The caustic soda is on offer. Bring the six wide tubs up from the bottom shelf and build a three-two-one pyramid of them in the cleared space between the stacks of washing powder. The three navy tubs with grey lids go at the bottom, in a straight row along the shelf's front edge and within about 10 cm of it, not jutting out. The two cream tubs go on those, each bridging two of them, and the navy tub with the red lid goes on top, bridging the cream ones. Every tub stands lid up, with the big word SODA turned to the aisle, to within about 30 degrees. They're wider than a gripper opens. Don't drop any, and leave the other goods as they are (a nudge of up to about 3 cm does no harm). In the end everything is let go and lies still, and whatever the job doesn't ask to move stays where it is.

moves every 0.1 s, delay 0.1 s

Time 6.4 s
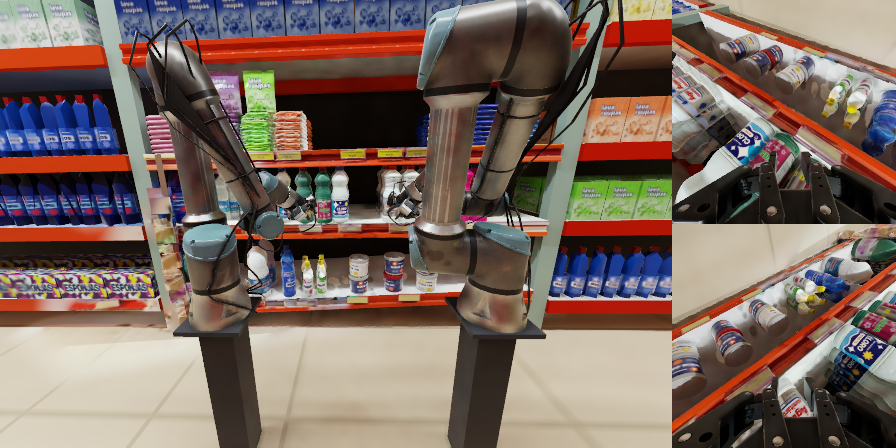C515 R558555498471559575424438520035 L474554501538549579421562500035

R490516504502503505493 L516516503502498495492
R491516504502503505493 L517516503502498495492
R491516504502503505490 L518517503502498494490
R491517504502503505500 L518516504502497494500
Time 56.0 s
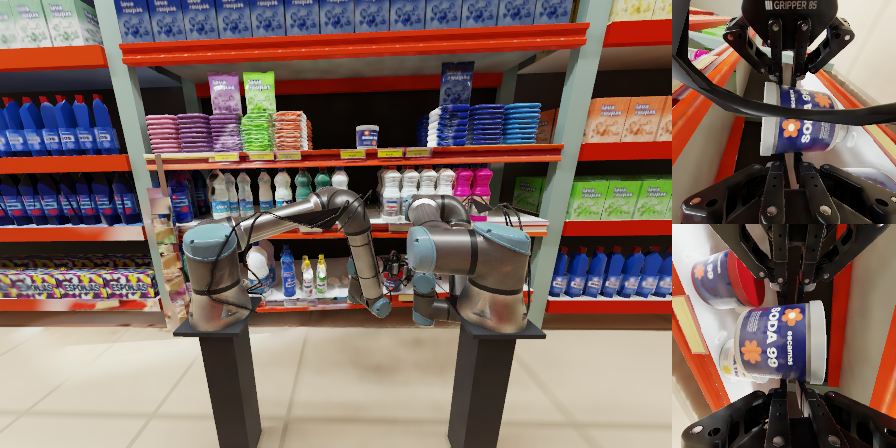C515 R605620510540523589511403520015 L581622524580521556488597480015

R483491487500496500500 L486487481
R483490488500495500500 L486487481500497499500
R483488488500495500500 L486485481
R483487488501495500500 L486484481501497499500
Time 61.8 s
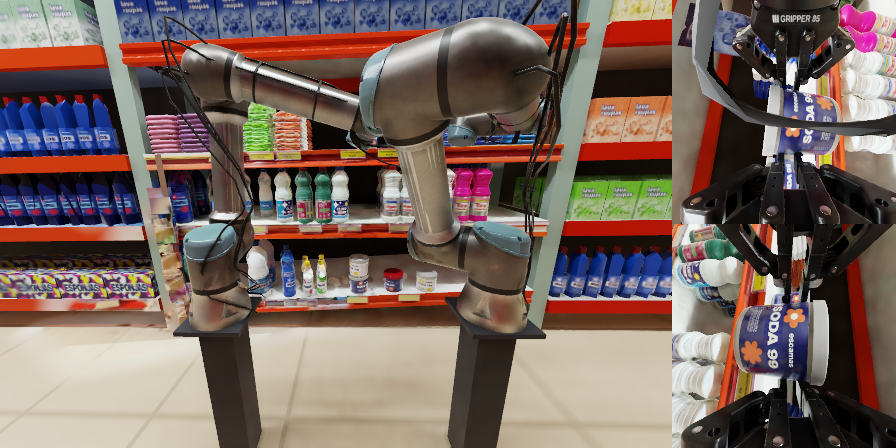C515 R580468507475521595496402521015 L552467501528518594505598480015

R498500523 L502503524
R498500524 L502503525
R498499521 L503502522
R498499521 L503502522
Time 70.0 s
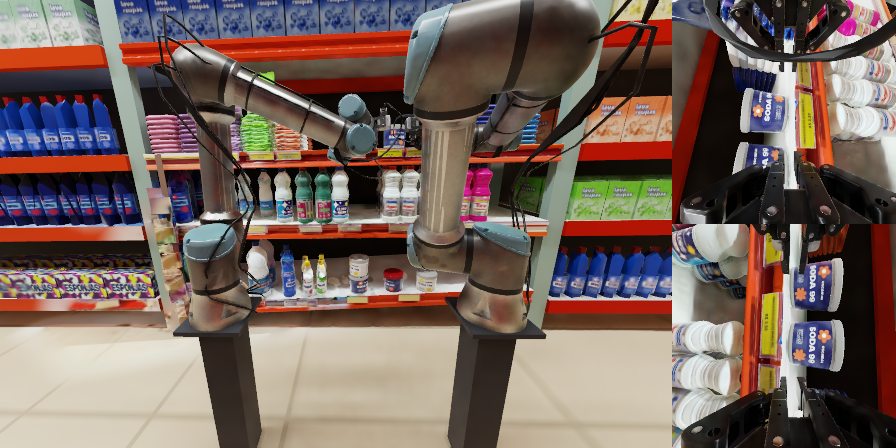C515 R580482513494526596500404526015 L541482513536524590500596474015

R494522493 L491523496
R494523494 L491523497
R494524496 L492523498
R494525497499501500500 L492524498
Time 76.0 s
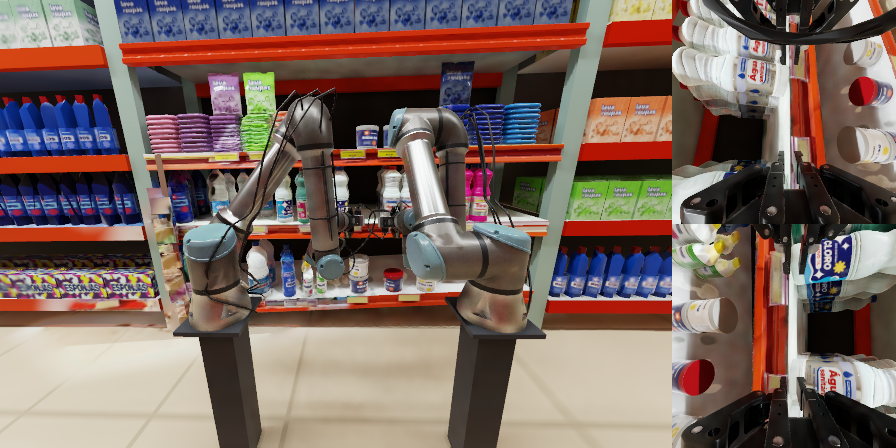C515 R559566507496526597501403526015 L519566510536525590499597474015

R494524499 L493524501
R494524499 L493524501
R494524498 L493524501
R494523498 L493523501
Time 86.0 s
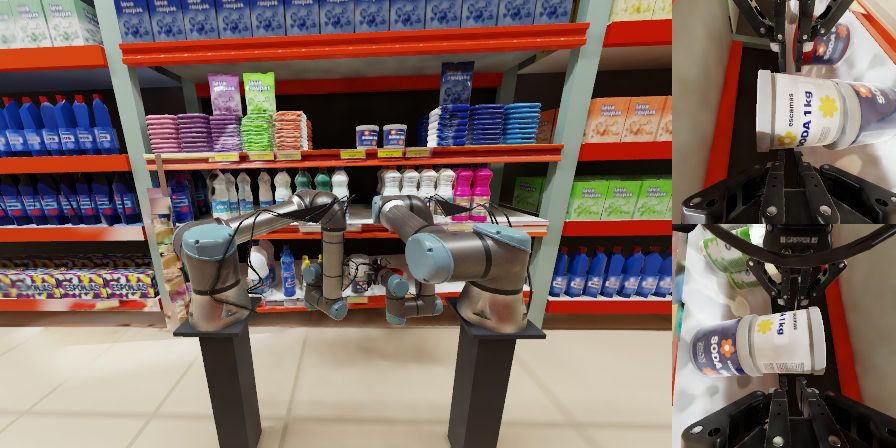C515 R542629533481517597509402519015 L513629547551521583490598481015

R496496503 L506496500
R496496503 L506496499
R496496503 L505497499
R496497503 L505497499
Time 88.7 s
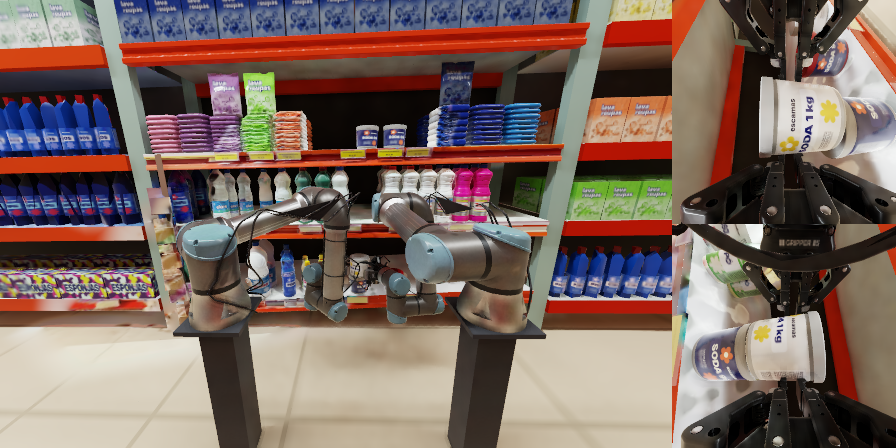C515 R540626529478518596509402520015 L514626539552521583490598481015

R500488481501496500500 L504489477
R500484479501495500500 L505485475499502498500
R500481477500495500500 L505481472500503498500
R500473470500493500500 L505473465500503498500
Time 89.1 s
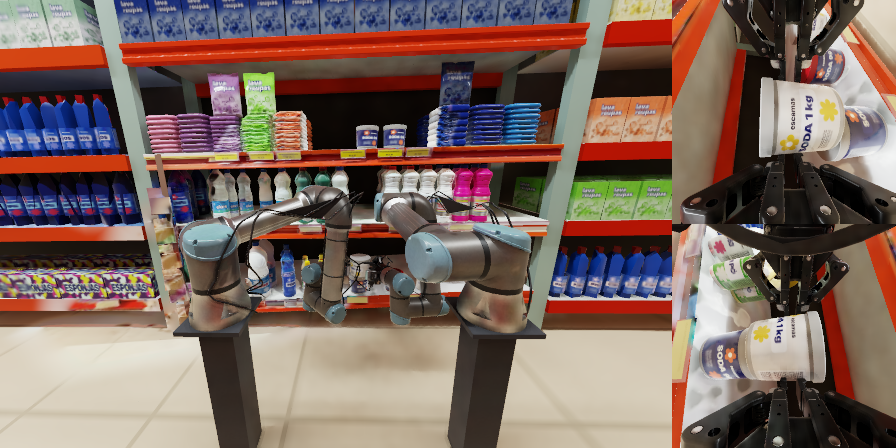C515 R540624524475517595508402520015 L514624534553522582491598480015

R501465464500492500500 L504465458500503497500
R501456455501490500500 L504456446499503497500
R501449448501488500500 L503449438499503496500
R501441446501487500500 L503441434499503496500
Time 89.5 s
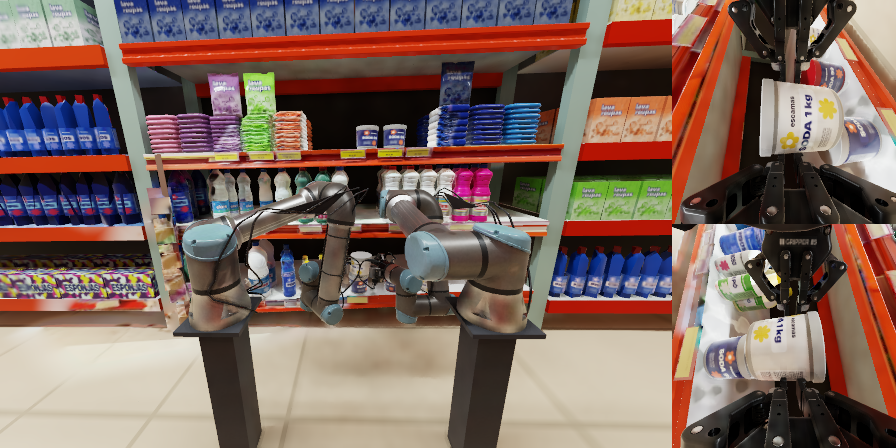C515 R541617516469518593507402521015 L515617524555521581492598480015

R501452458501489500500 L503453448500503496500
R501447460501488500500 L503448448500503496500
R501443470501488500500 L503444458500502496500
R502435477501488499500 L504437463500502496500
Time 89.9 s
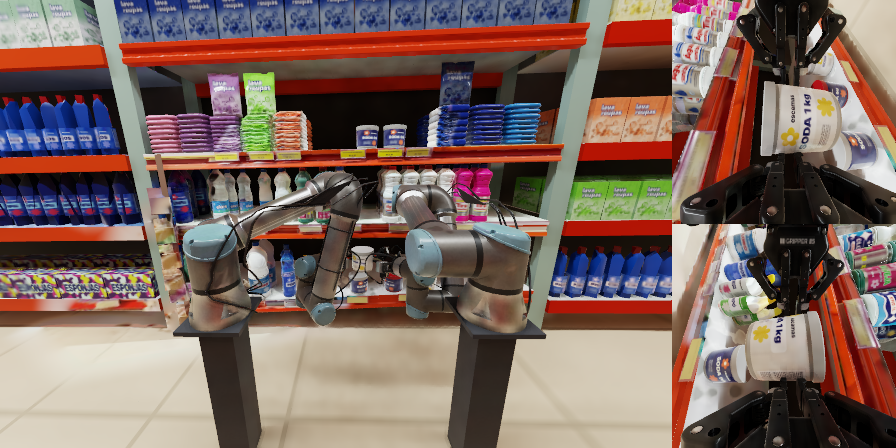C515 R542605505460518590505402521015 L515605511557520580495598479015

R503430487501489499500 L505431474500500496500
R504427495501490499500 L506428482500499496500
R505425502501491499500 L507426490500497497500
R506424506500492499500 L508425495500496497500
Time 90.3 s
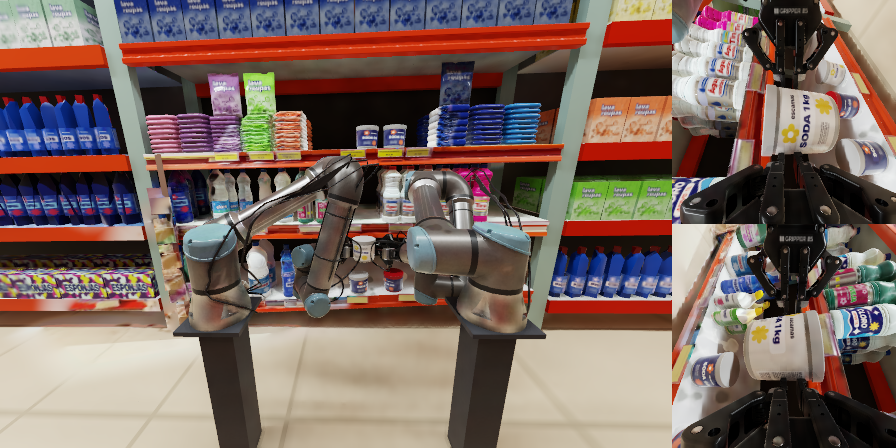C515 R543589502452518586502402521015 L516589504558518580497598480015

R506422508500492499500 L509423497500495498500
R507421508500493498500 L510421498500494498500
R508419507500494498500 L511419497500493498500
R509417505500494498500 L513417496499492499500
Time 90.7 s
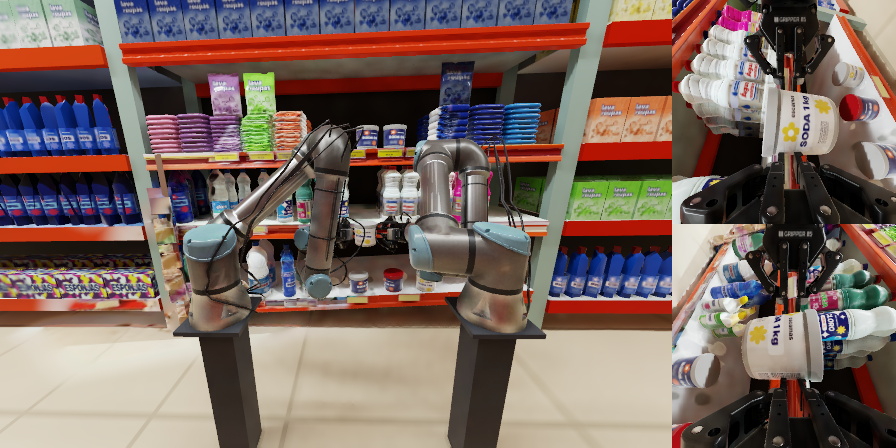C515 R545571504447518583500402521015 L517571503554517582500598479015

R510415504500495499500 L514415495500492499500
R511413502501495499500 L515414494500492499500
R512412500501495499500 L516412493500492499500
R512411499501496499500 L516411493500492499500
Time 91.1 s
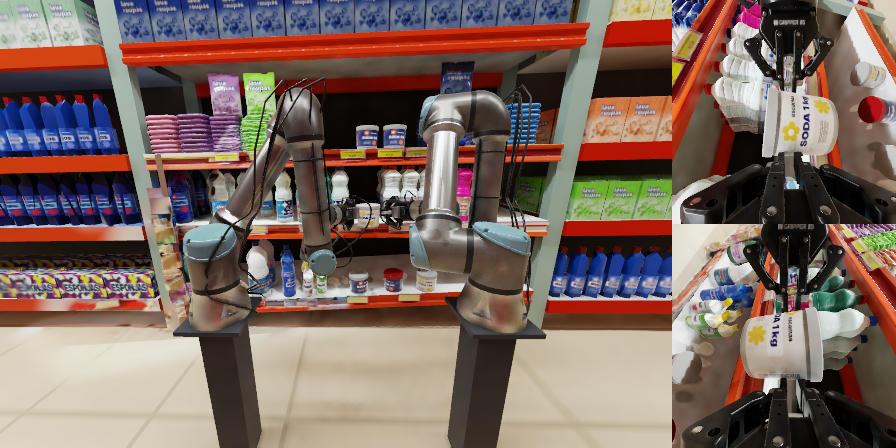C515 R547551506444519581498402521015 L520552502549517586502598479015

R509431498501497499500 L513431494500494499500
R509431497 L513430494501495499500
R509429497501498499500 L513429494501495499500
R511422498 L515422494501495499500
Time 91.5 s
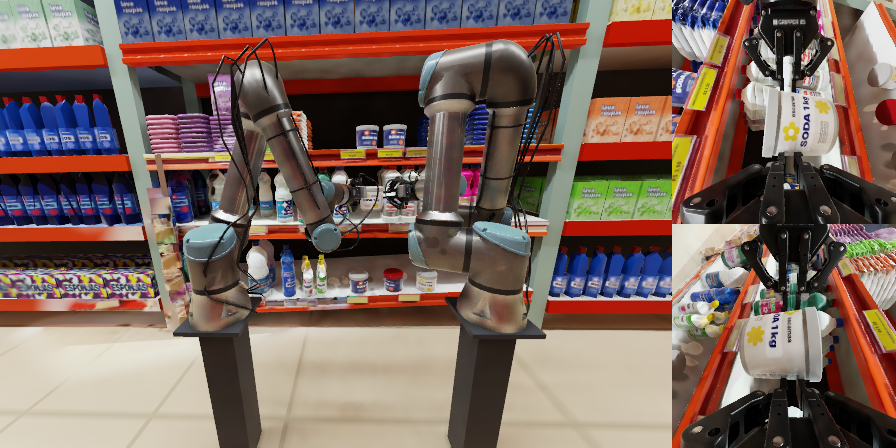C515 R550533506442519579496402521015 L524533501544517588503598480015

R512416498502498499500 L516415494501495499500
R512411498 L517410494501495500500
R509430498 L513430495500496500500
R509428497 L512428495500496500500
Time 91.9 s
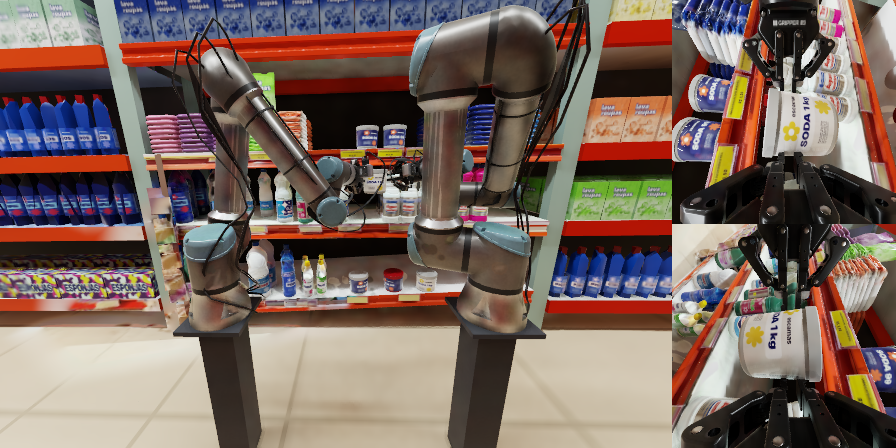C515 R554515506442519579495402520015 L527515500540516590504598481015

R508425498 L512425496500496500500
R510417498501500499500 L514417496500495499500
R510410499 L515409496500495499500
R507428498 L512428496500496499500
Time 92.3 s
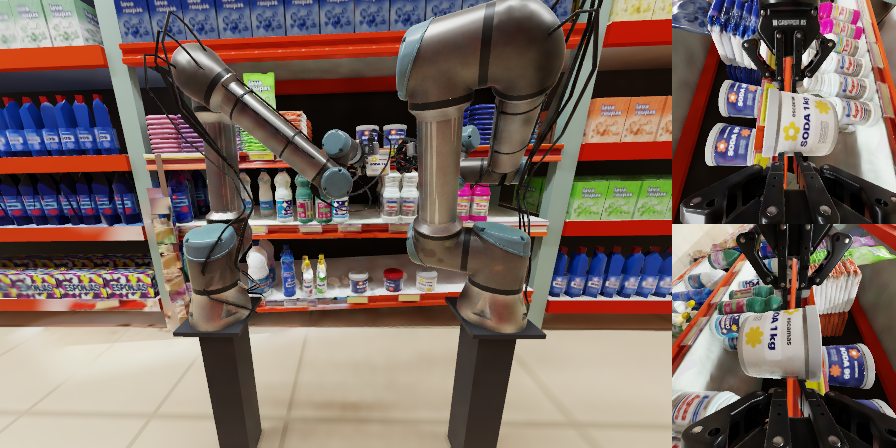C515 R557497507442519579495402520015 L530497499536516592505598481015

R507426498501501499500 L511426496500496499500
R507423498 L511423496500496499500
R508415499501501498500 L513416496500496500500
R509410499 L513411497500496500500
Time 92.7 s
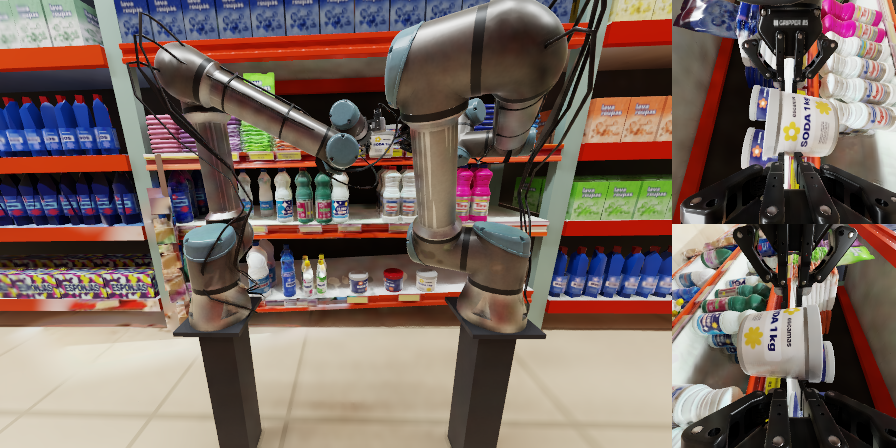C515 R559479507443519580495402520015 L533479499532516593506598481015

R506429499 L510430497499497500500
R506429499501501498500 L510430498499497499500
R505435498 L509436498499497499500
R505436499 L509437498499497499500
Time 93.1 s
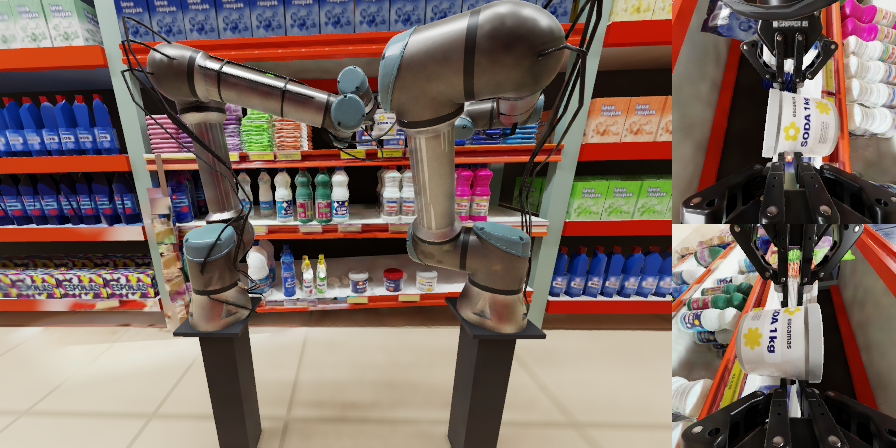C515 R562461507444520580493402520015 L536461499529516594506598481015

R504444499 L508445498499497499500
R503452498500501499500 L507453498
R501466498 L505467498
R500478498 L504479498
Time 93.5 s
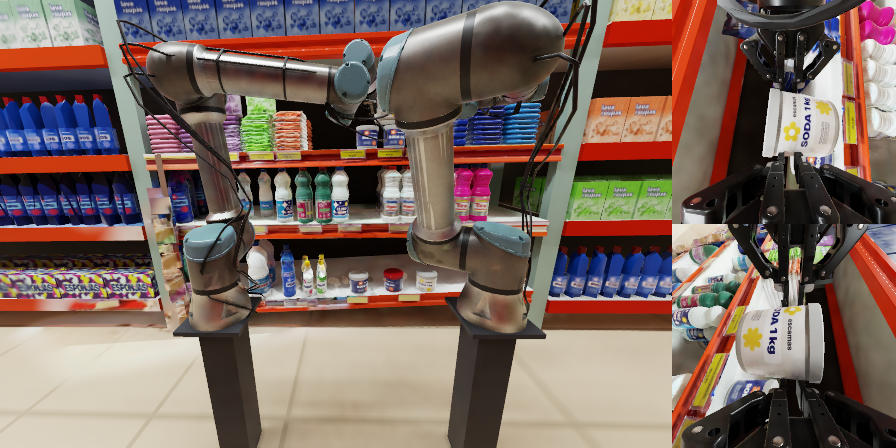C515 R563448508445520581493402520015 L537448498527517595508598481015

R499487498 L503488498
R498493498 L503494498
R498496498 L502497499
R498497498 L502498499
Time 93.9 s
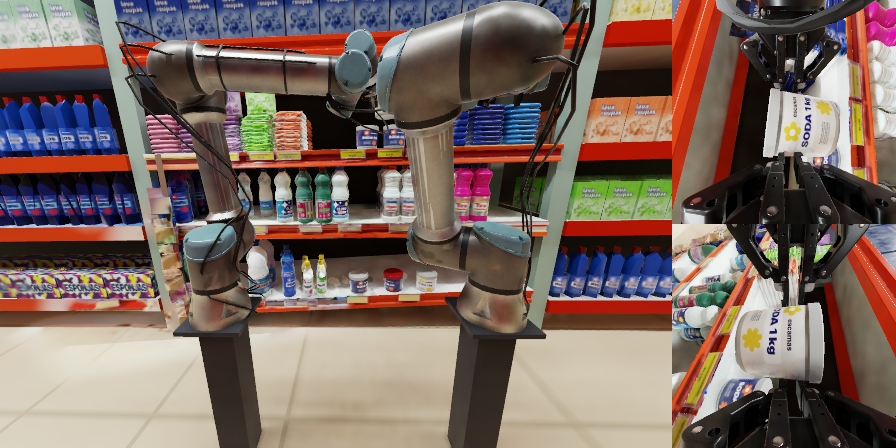C515 R564444508446521581493402520015 L538444498526517595508598481015

R498497498 L502499499
R498497498 L502499499
R498497504 L502499505
R498498510 L502499511
R498498516 L502500517
R497498520 L502500521
R497498522 L502500523
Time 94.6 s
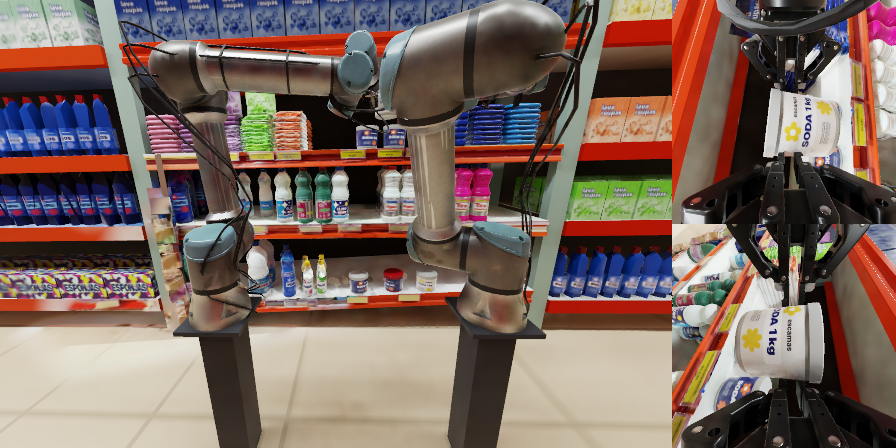C515 R564444510446521581493402520015 L538444500526517595508598481015

R497498522 L502500524
R497498523 L502500524
R497498520 L503500521
R497498520 L503500521
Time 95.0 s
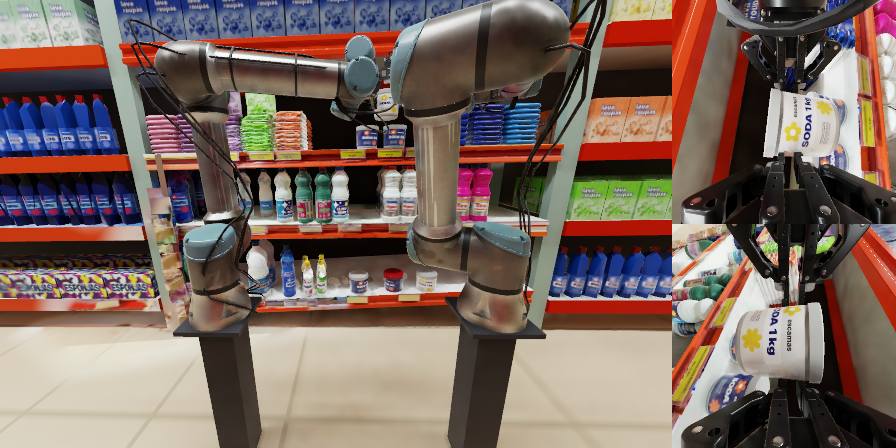C515 R564444516446521581493402520015 L538444506526517595508598481015

R498498520 L503500521
R498498521 L503500522
R498498522 L503499523
R497498522 L503499524
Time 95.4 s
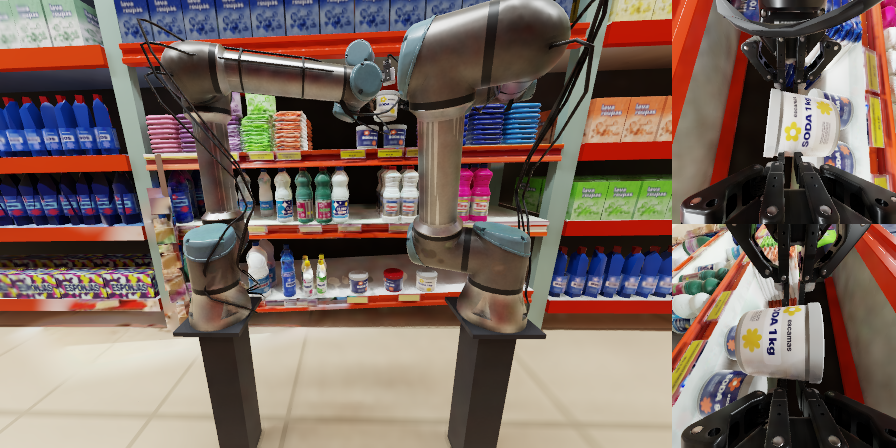C515 R564444521446521581493402520015 L539444511526517595508598481015

R497498522 L503499524
R497498522 L503499524
R497498520 L502500521
R497498520 L502500521
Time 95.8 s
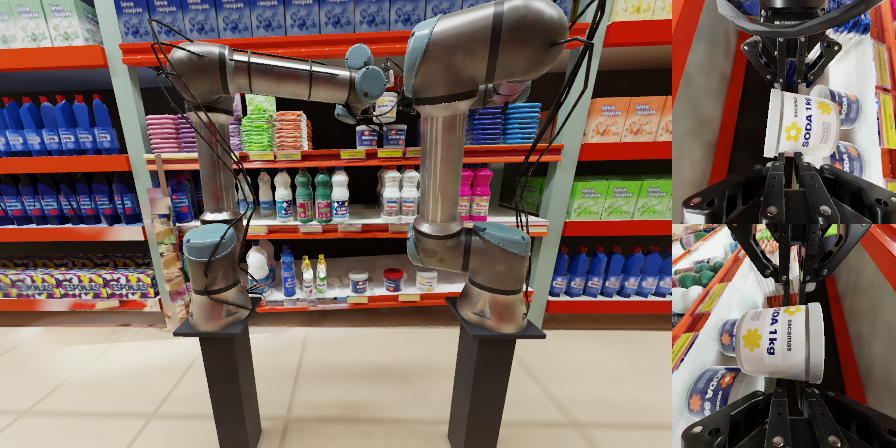C515 R565445527446521581493402520015 L539444517526517595508598481015

R497497520 L503500522
R497497521 L503499523
R497497522 L503499523
R497497521 L503499523
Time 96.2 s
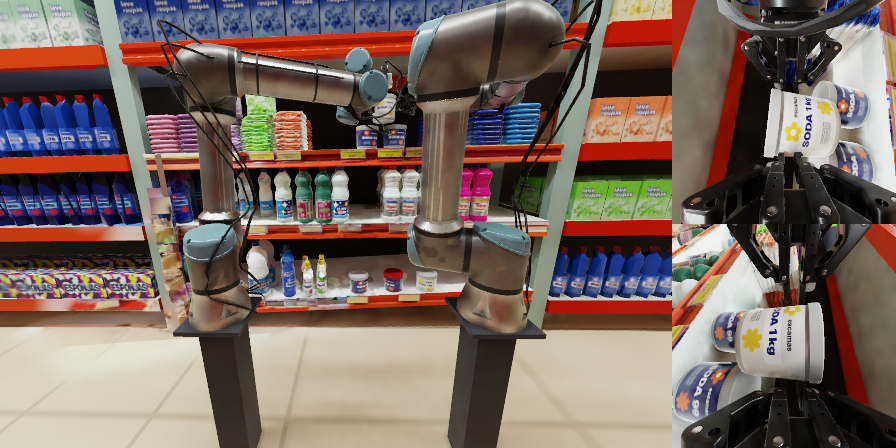C515 R565445532446521581493402520015 L539444523526517595508598481015

R497497520 L503499521
R497498518 L503499519
R497498516 L503499517
R497498514 L503499516
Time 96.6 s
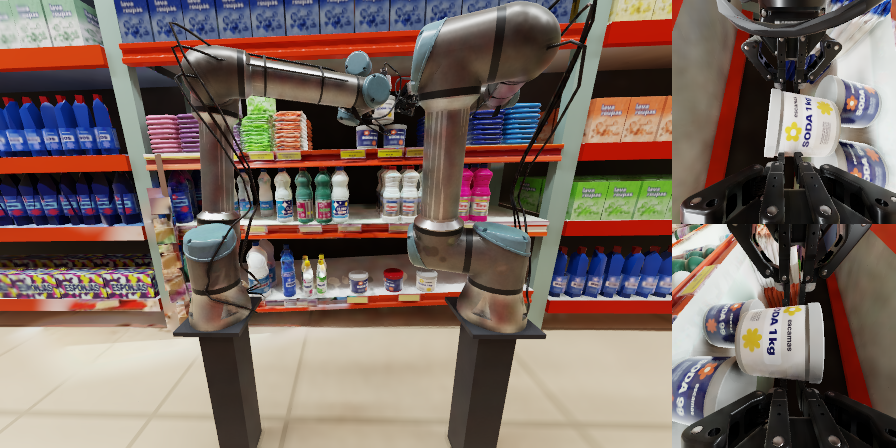C515 R565445537446521581493402520015 L539444528526517595508598481015

R497497511 L503499513
R496498510 L502500511
R496498509 L502500510
R496498508 L502501509
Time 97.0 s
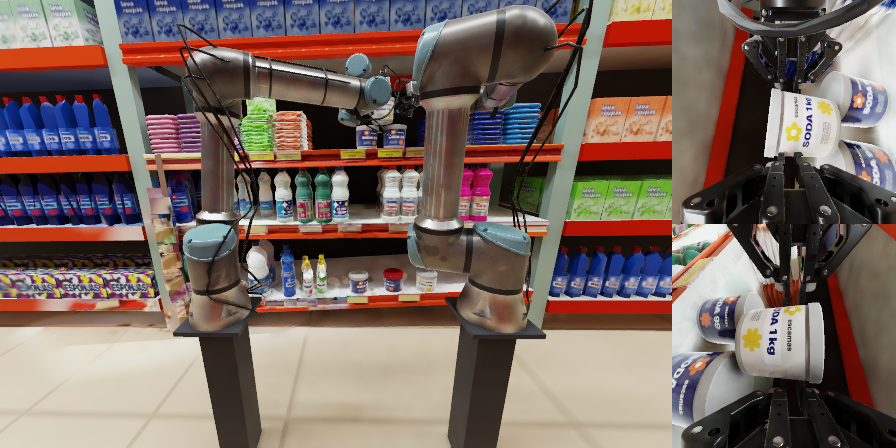C515 R565445541446521581492402520015 L539444532526517595508598481015

R496498508 L503501509
R497498507 L503501508
R497500505 L503502506
R497501504 L503503505
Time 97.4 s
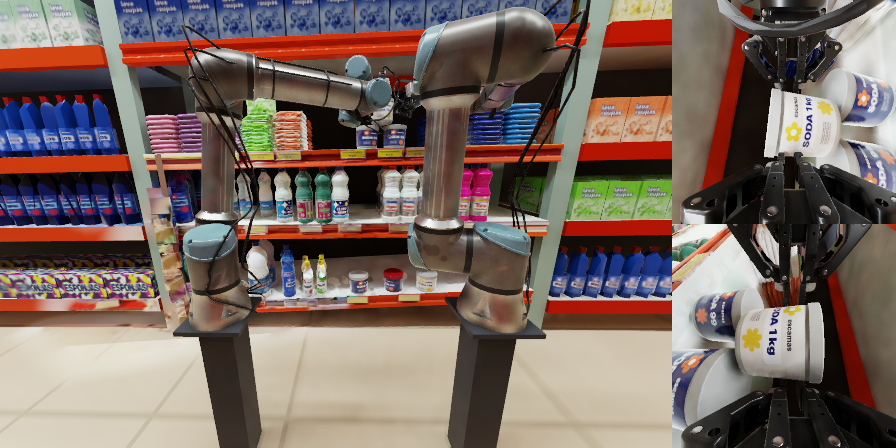C515 R565445543446521581493402520015 L539445534526517595508598481015

R496502502 L503503504
R496502502 L503504503
R496502501 L502504502
R496501500 L502503502
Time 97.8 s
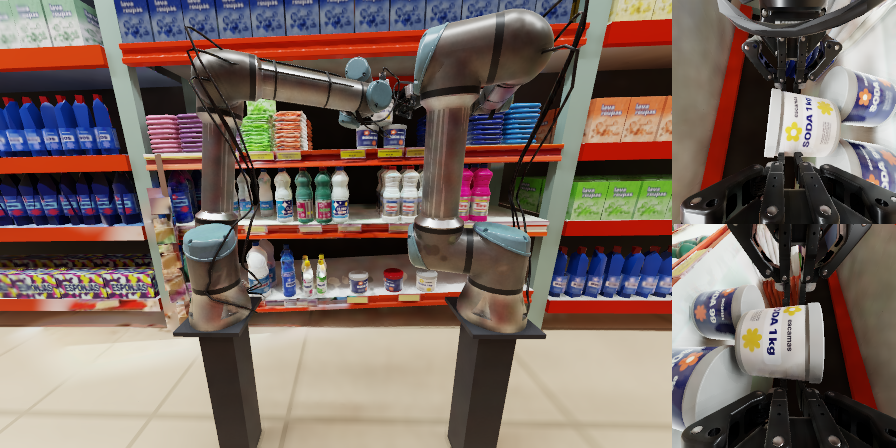C515 R565446545446521581492402520015 L539445535526517595508598481015

R496502500 L502504501
R496502499 L502504500
R496503499 L502504500
R496503498 L503505500
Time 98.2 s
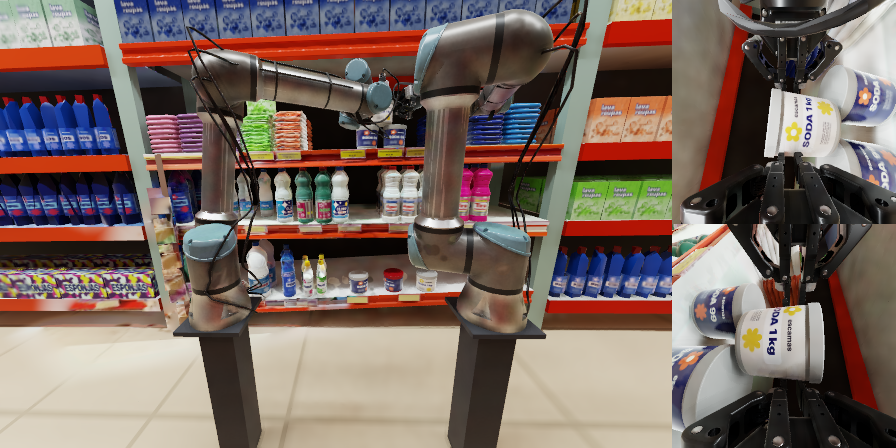C515 R565446545446521581492402520015 L539446536526517595508598481015

R496503498 L503504499
R496503498 L503504499
R496503498 L502504499
R496503498 L502505499
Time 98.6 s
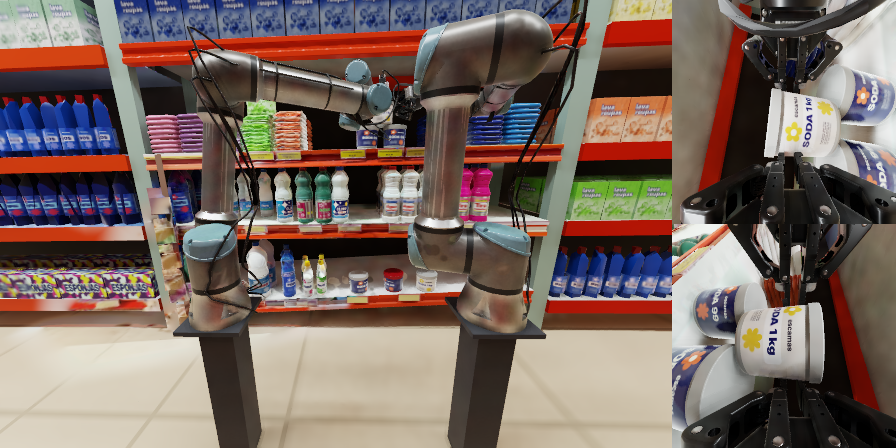C515 R565447545446521582492402520015 L539447536526517595508598481015

R496503498 L502505499
R496503498 L502505499
R496502498 L503505499
R496501498 L503504499
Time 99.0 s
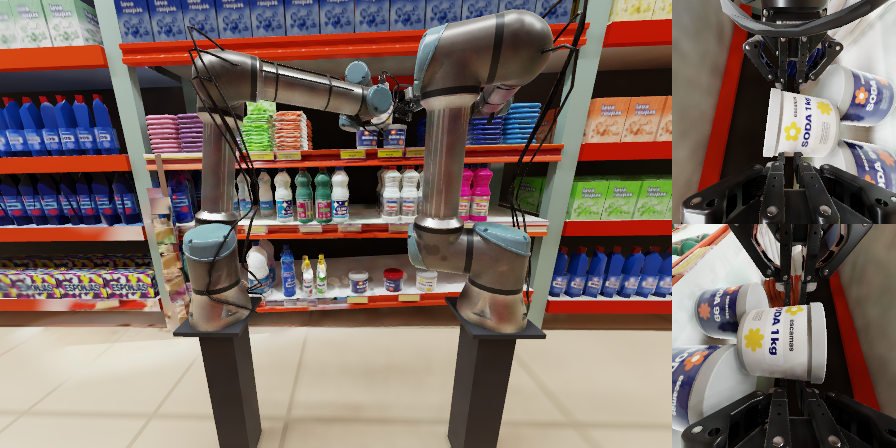C515 R565448545446521582492402520015 L539448536526516595509598481015

R496501498 L503503499
R496500498 L503503499
R496500498 L503502499
R496500498 L503502499
R496500498 L503502499
R496500498 L503502499
R499499499 L500501498
R501498500 L498501498
R503498499 L498501495
R504498497 L498500493
R507498493 L499499489
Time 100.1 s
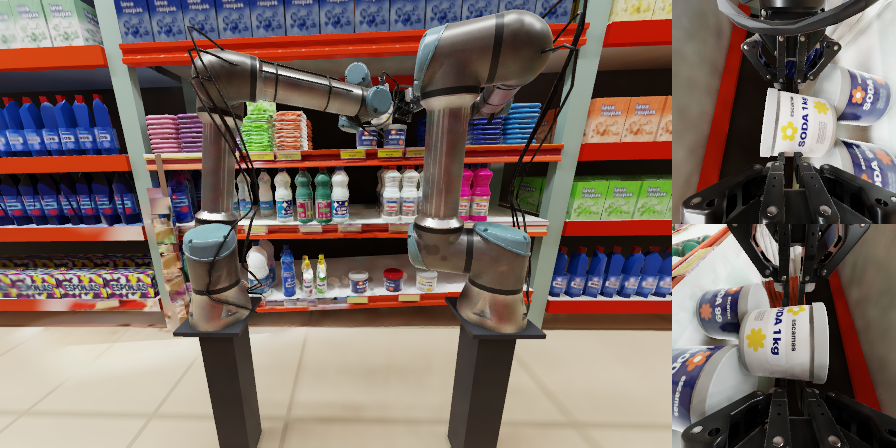C515 R565448545445521581492402520015 L539449535527517595508598480015

R509498489 L501498486
R509498484 L503498482
R510499481 L505498479
R510500479 L505499478
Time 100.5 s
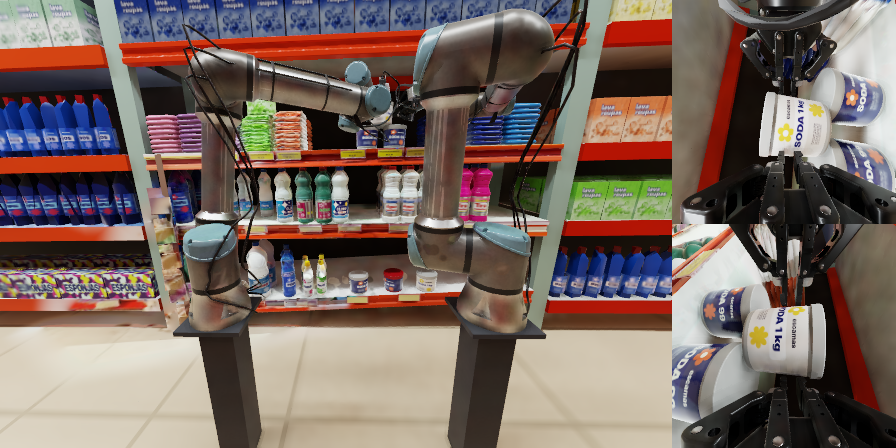C515 R567448543445521581492402520015 L540449533527517595508598480015

R509501478 L504499477
R508503477500502500500 L502501477
R507504477500503499500 L501503477
R506507477500505499500 L498506478500501500500
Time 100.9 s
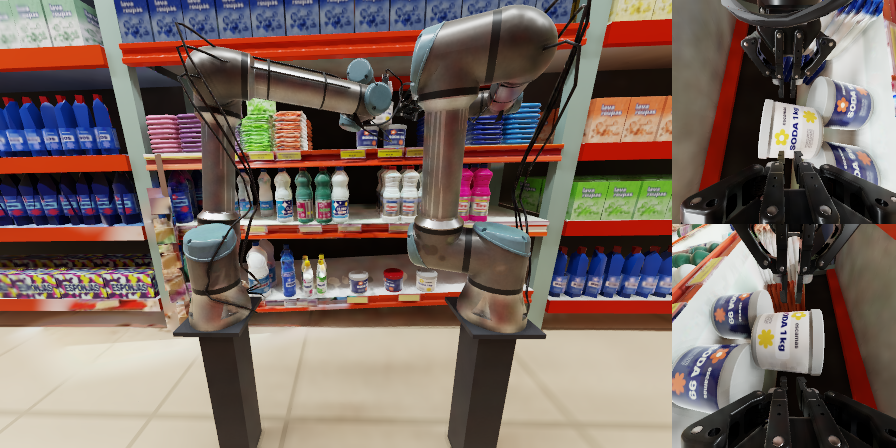C515 R569448538446521581492402520015 L541449527527517595508598480015

R505509477500506499500 L496508479
R504511477500507499500 L494509479499502500500
R503511477500507499500 L493510480
R502509483500505500500 L494507485
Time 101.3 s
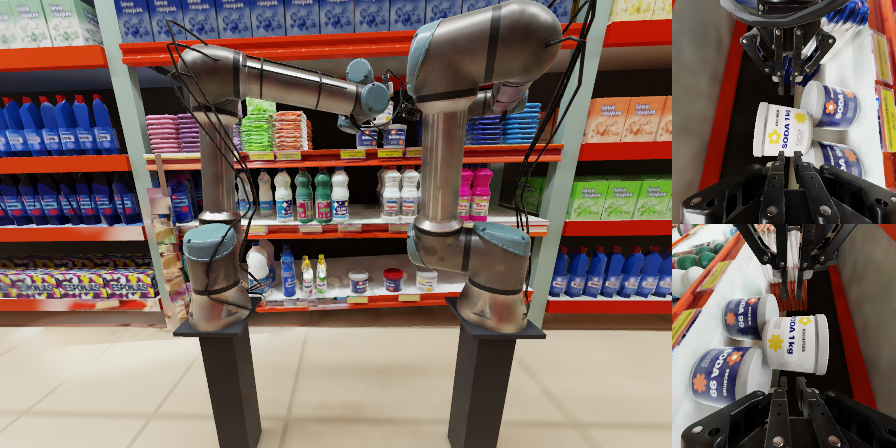C515 R571451533449521583493402520015 L540451522527517595507598480015

R502510483500505500500 L493508486
R501511484500505500500 L492510487499501500500
R501513483500506500500 L491512486
R501514482500507499500 L490513485499502500500
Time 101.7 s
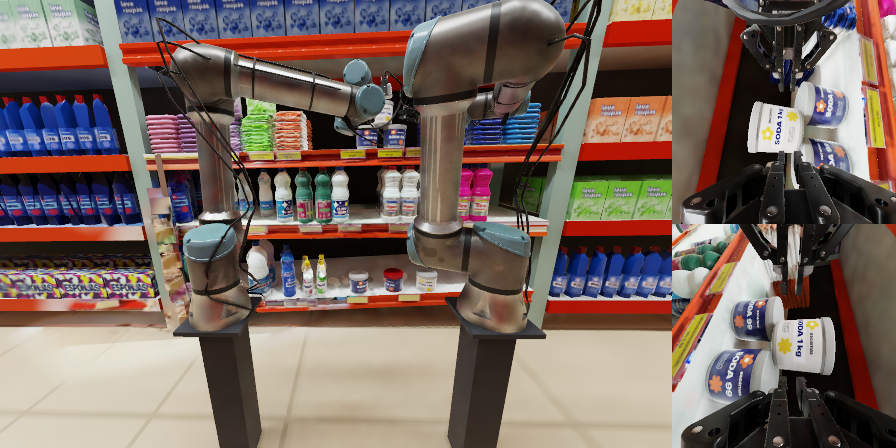C515 R571453529453522586493402521015 L539454519528518594507598479015

R500516482500506499500 L490515486
R499517483500506499500 L490516486
R498518484500505500500 L490517487499501501500
R498519484500505500500 L490518488
